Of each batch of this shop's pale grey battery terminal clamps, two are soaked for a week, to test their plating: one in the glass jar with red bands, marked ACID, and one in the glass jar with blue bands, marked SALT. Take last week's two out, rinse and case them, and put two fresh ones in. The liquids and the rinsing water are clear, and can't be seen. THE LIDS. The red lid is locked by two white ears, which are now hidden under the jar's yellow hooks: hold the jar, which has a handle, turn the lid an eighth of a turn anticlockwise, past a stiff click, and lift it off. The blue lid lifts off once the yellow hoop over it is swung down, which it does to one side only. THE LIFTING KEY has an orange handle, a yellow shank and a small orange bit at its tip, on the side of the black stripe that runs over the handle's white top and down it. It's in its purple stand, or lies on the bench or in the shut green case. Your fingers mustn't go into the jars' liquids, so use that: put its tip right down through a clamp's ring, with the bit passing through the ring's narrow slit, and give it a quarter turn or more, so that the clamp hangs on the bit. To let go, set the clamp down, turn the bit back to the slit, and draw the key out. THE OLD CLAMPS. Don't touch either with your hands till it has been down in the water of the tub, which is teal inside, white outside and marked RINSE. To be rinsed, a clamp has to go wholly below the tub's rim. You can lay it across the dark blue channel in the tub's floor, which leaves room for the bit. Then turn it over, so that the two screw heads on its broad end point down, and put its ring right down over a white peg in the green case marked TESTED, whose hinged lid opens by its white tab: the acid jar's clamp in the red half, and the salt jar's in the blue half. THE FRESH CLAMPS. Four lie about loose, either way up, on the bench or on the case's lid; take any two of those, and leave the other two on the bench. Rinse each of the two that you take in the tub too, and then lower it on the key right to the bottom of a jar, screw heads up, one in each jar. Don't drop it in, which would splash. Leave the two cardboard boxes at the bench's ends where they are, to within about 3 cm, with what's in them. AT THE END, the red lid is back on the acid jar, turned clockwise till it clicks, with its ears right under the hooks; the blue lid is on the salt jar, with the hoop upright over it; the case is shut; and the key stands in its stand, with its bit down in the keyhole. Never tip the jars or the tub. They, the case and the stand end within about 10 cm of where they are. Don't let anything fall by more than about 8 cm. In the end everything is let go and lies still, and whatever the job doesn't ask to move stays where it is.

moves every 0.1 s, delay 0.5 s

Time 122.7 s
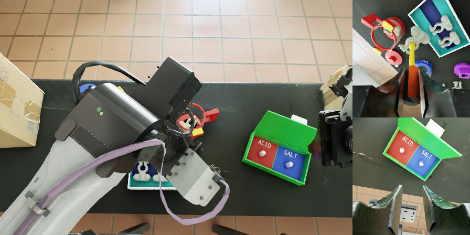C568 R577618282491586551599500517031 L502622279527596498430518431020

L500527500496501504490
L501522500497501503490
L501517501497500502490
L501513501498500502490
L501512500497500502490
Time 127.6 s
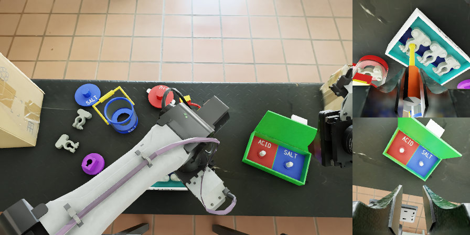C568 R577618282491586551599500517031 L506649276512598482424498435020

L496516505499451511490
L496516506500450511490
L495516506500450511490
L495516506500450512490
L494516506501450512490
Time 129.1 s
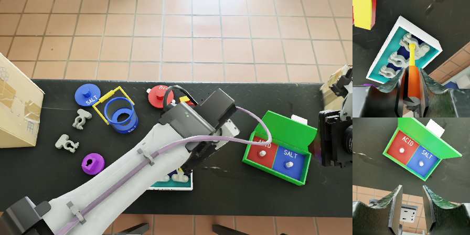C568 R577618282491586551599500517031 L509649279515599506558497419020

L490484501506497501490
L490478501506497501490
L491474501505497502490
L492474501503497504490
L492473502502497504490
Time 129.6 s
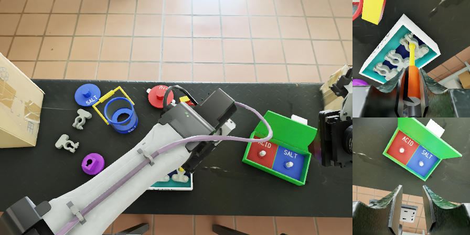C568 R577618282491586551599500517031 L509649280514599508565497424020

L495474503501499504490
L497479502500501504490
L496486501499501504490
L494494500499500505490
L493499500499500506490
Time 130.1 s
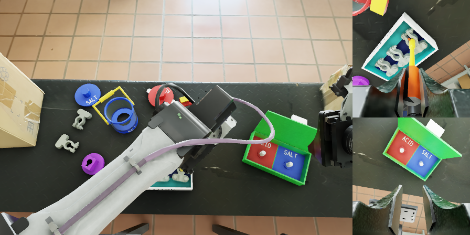C568 R577618282491586551599500517031 L509640280517598512565497424020

L494500501499500506490
L495499502500500505490
L496499503500500505490
L497500503500500504490
L497501502500500504490
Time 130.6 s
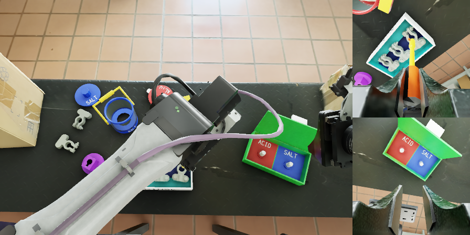C568 R577618282491586551599500517031 L509636280518598512565497424020

L497501501
L498500501
hold
hold
hold
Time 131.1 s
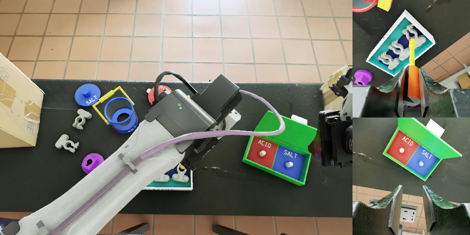C568 R577618282491586551599500517031 L508636280515598510566498424020

hold
hold
hold
hold
L488492498499503500490
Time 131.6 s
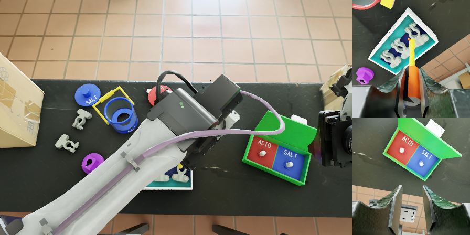C568 R577618282491586551599500517031 L508636280513598511566500424020

L476484495498506500490
L457473500501506498490
L443463504504505494490
L435476504506502492490
L435497499506501493490
L456524490501503496490
L478536491500504496490
L499532499500505496490
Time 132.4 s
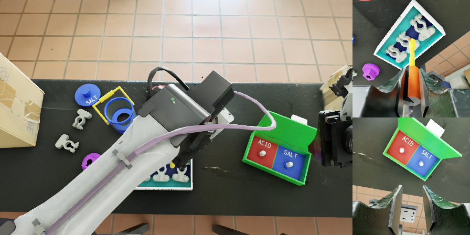C568 R577618282491586551599500517031 L498631282512599511563501422020

L506524504500503495490
L508511507502502495490
L506509505501501495490
L504508502500500496490
L504508500499500496490
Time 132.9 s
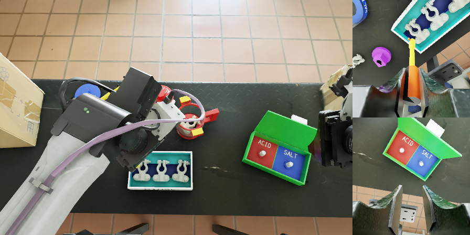C568 R577618282491586551599500517031 L478637279512599511563501423020

L503508499499500497490
L503508499499500497490
L502506500
L502502501
hold
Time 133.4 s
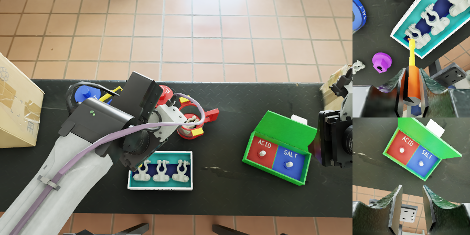C568 R577618282491586551599500517031 L479638281514598513562501422020

hold
hold
hold
hold
L499503500499500501490
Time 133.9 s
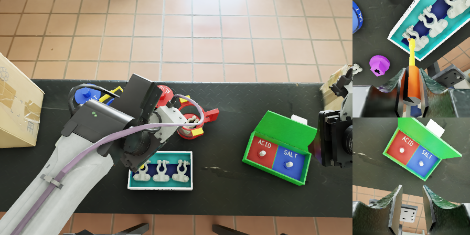C568 R577618282491586551599500517031 L480639281516598512562499422020

L499506500497500501490
L499508500496500502490
L500509500496500502490
L500510500495500502490
L500510500495500503490
L501511500495500503490
L500509500496500502490
L500505499497500502490
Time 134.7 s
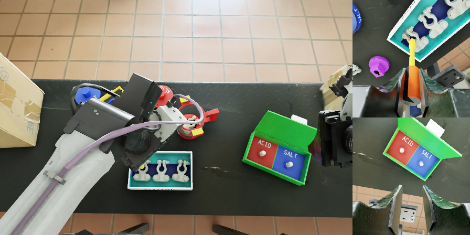C568 R577618282491586551599500517031 L480641281515598509562498422020

L499503498
L500505499
L500507500499500501490
L501510501500500500490
L501509501
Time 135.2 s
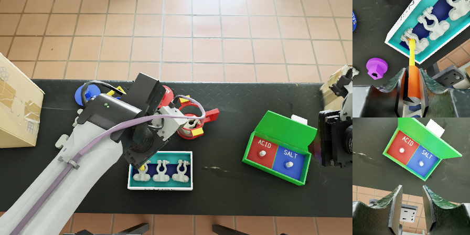C568 R577618282491586551599500517031 L480644281514599505563496422020

L501509501
L501508501
L501509500
L501507501
L500507500
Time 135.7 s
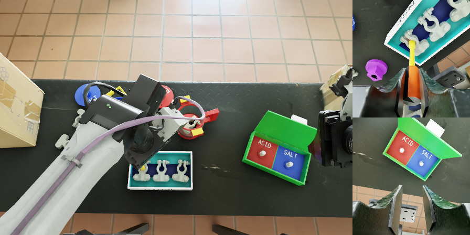C568 R577618282491586551599500517031 L480647281514599505563495422020

L500508499
L499511498
L500500500
hold
L500499500
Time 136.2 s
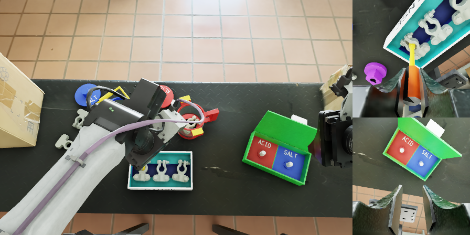C568 R577618282491586551599500517031 L480649281514599505563496422020

hold
L500497500
L500497500
L499501501500492502490
L498504502500483503490
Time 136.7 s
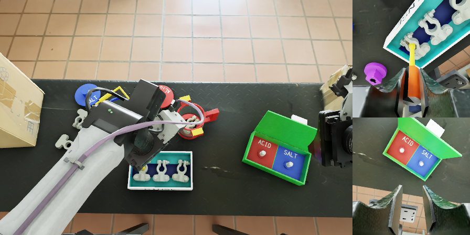C568 R577618282491586551599500517031 L480649281514599506564496423020

L497504503500471504490
L495504502501462506490
L495504502501456506490
L495504502502453506490
L494504499501451507490
L492504496500450508490
L492504496501449508490
L491504496501449508490
L491504496502449508490
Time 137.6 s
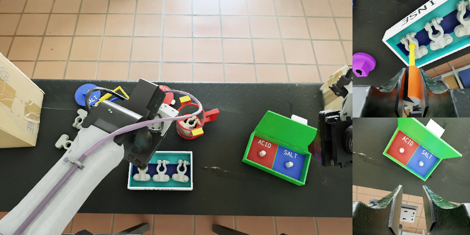C568 R577618282491586551599500517031 L480649282508599511587498451020

L491504496502449508490
L491504496502449508490
L490504495502449508490
L490504495502452508490
L490503495502455508490
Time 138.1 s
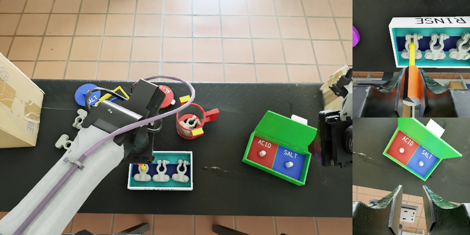C568 R577618282491586551599500517031 L479649282496599515599502511020

L491503496502464507490
L491503497501471507490
L491504497501480507490
L491504498500487507490
L491495498503492505490
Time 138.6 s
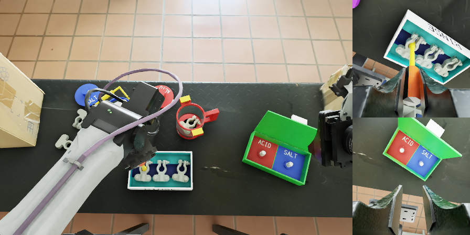C568 R577618282491586551599500517031 L478649281487598512579503561020

L490486498506494504490
L491479499506495503490
L492473499506496503490
L492469498504497504490
L492465498503498504490
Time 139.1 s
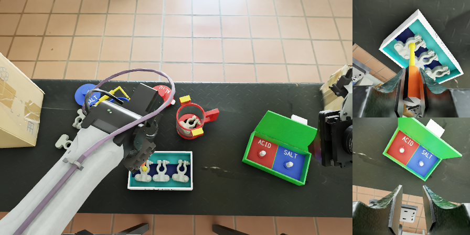C568 R577618282491586551599500517031 L478649280485598510567503574020

L492460498502499502490
L491459496501502500490
L488450505507503499490
L484442514512503497490
L480436527517502497490
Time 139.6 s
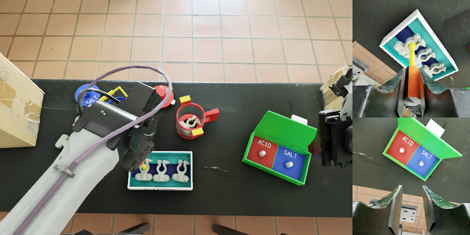C568 R577618282491586551599500517031 L478642281486598514566499575020

L478435535520502497490
L473453542514502500490
L470471547507502503490
L470495553497502505490
L472511555491502505490
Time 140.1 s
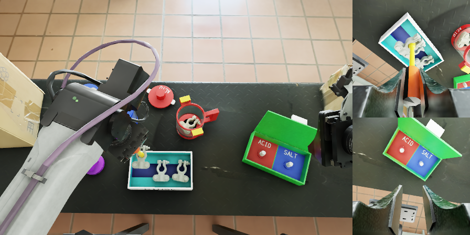C568 R577618282491586551599500517031 L475627288490596525566487574020

L479515544490503504490
L484513532491502503490
L492507517493503502490
L496505508493502502490
L499507503493501502490
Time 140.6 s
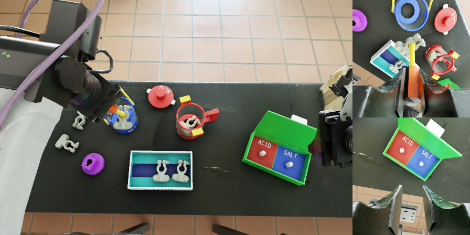C568 R577618282491586551599500517031 L462619312488595530564484575020

L499509503493501502490
L499506501495500502490
L499500500497500502490
L499495498
L499494498
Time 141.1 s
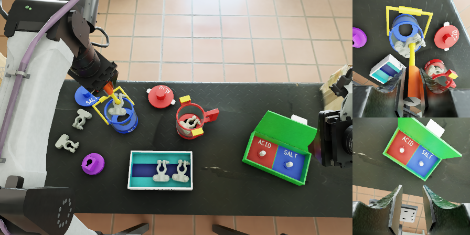C568 R577618282491586551599500517031 L459626321487597522565492575020

L499495498
L499495498
L499496498
L498499498
L498501498
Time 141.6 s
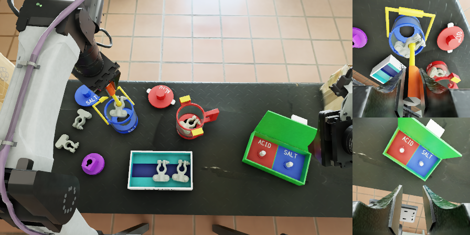C568 R577618282491586551599500517031 L460628321487597519565494575020

L498501499
L498500500
L498500501
hold
hold
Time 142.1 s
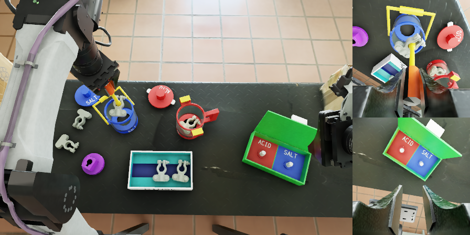C568 R577618282491586551599500517031 L459626321487597518565495575020

hold
hold
hold
L500502501500500499490
L500505501499500499490
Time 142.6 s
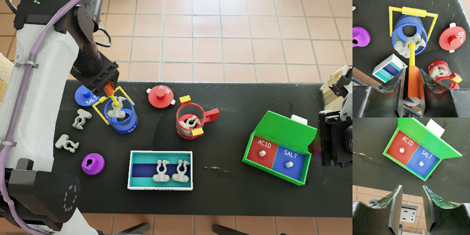C568 R577618282491586551599500517031 L459627320486597518565496576020

L500508502
L502508502
L502507501
L502506501
L501506501
L501506500
L502506500
L502505500
L502503501
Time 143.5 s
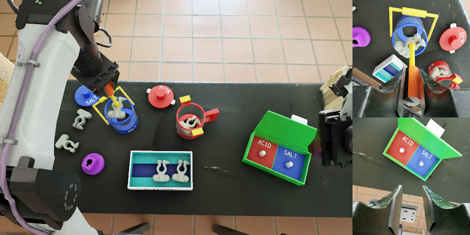C568 R577618282491586551599500517031 L459627320485597517565496576020

L501501502
L501501501
hold
hold
hold
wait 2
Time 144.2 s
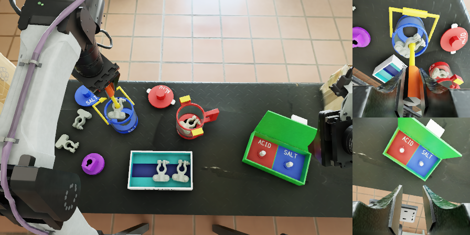C568 R577618282491586551599500517031 L459629321485598517565497576020

hold
hold
hold
L499504502
L498509505500500501490
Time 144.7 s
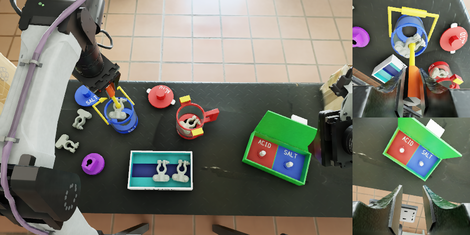C568 R577618282491586551599500517031 L459629321486598516565496576020

L499515506
L499519506
L499523505499500501490
L499524505
L500525505500500501490
L500526505499500502490
L500523505
L500521505
L499519503500500501490
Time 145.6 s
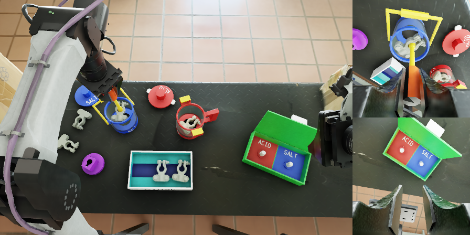C568 R577618282491586551599500517031 L459636321486598514565498576020

L499516502499500501490
L499510502
L500507502
L500504501
L500503500
